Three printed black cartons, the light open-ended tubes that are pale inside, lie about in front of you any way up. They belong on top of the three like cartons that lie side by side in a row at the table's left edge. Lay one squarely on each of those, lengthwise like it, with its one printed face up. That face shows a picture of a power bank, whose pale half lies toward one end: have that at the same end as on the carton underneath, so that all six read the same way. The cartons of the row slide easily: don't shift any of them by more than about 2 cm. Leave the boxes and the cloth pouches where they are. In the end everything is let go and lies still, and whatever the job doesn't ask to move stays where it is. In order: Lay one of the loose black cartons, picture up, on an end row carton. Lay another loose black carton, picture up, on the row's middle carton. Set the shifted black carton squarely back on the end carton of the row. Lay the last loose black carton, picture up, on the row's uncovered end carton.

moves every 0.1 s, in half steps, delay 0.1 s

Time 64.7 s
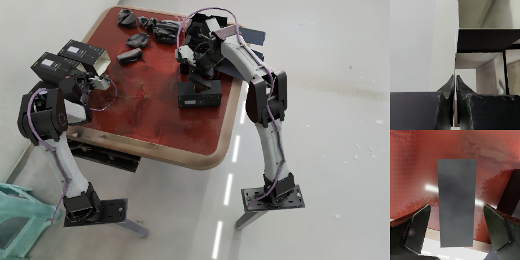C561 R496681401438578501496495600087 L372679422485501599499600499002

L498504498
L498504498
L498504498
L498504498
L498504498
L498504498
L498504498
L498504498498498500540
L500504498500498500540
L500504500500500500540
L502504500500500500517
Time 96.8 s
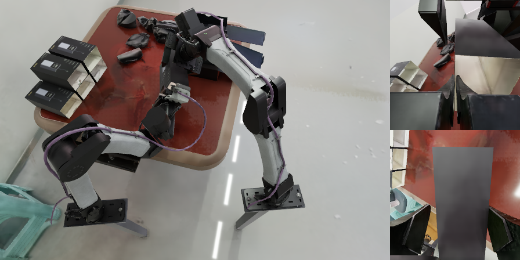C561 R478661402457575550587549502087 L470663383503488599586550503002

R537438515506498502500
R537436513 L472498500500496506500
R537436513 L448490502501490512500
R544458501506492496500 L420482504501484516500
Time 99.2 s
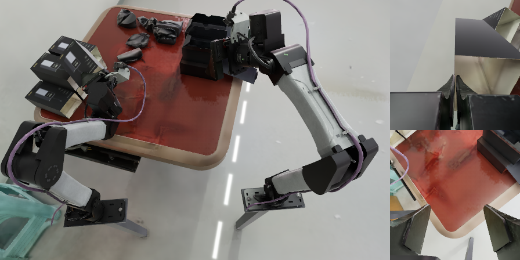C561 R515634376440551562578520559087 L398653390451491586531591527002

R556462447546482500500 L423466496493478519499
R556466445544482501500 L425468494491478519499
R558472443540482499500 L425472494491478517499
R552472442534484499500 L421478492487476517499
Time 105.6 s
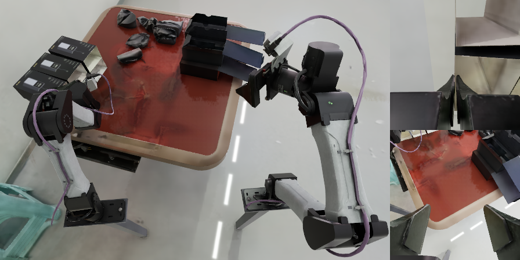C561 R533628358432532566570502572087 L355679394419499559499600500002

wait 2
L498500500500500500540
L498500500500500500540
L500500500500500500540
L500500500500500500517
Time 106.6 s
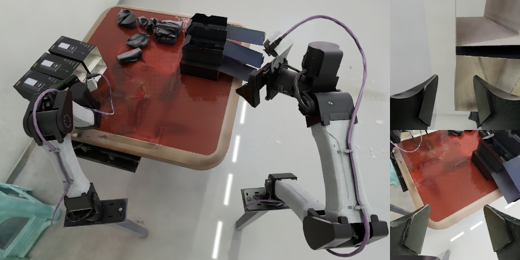C561 R533628358432532566570502572087 L355679393419499559499600500056

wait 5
L510500495
L519500492
L533500485
L540500479
L548500468
L551496462
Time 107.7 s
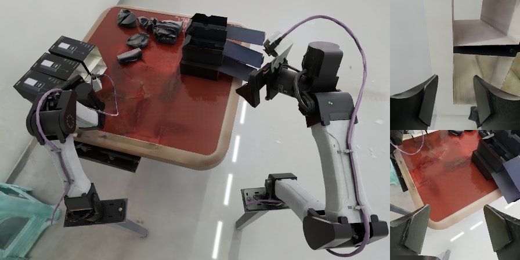C561 R533628358432532566570502572087 L360681393420500560499600499056

L563488457
L570480452506496502500
L549474460508494501500
L541444461516492497500
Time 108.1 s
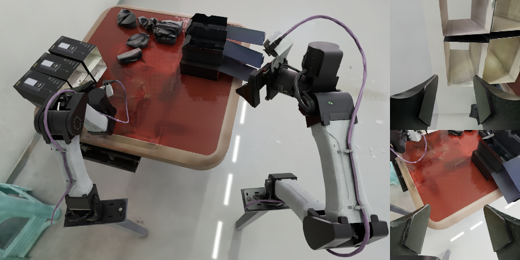C561 R533628358432532566570502572087 L372684390421501561499600496056

L537418461521490492500
L535386461516492495500
L536376467504496500500
L522390470490498505500
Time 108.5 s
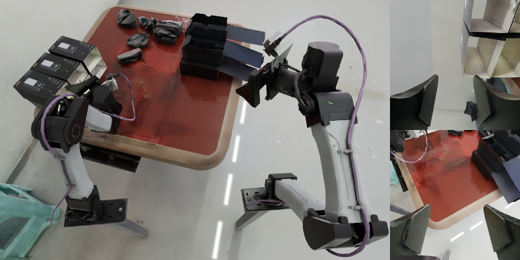C561 R533628358432532566570502572087 L380671387420497560501600507056

L514406475483498509500
L507442485481498510500
L503468492483500507500
L499486492484500505500
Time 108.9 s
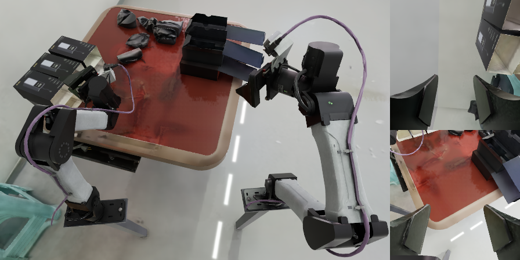C561 R533628358432532566570502572087 L382658384420496559500600507056

L499488492488500505500
L499482492492500505500
L499480492494500504500
L499482492
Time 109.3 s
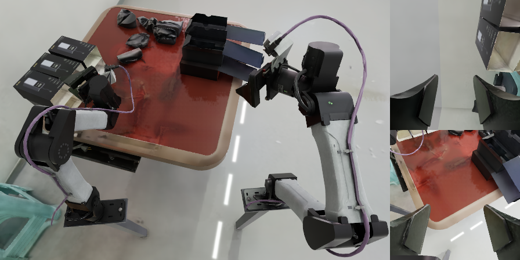C561 R533628358432532566570502572087 L382659384420498559499600503056

L500488494
hold
L500504500
L500504500
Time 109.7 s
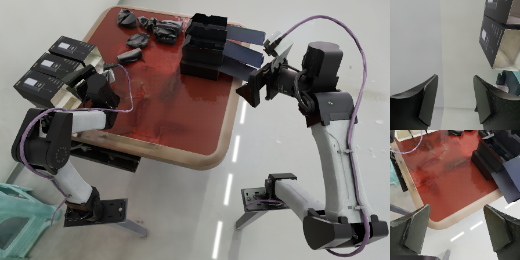C561 R533628358432532566570502572087 L382656384420497559498600502056

L500504500
hold
hold
hold
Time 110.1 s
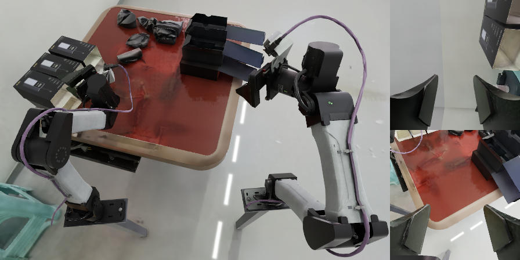C561 R533628358432532566570502572087 L382656384420497559497600501056

hold
hold
hold
hold
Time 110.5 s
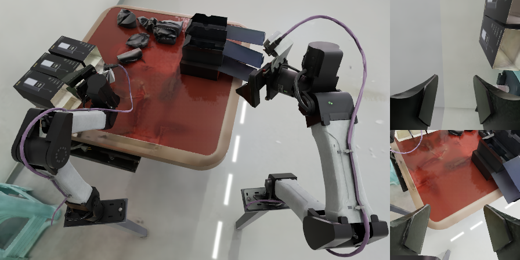C561 R533628358432532566570502572087 L382656384420497559497600501056

hold
hold
hold
hold
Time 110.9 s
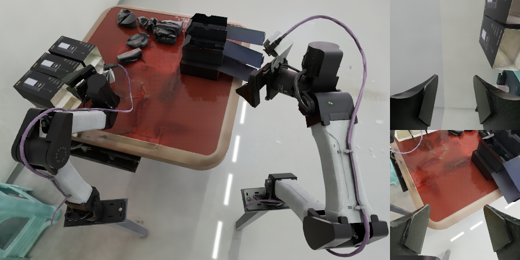C561 R533628358432532566570502572087 L382656384420497559497600501056

done
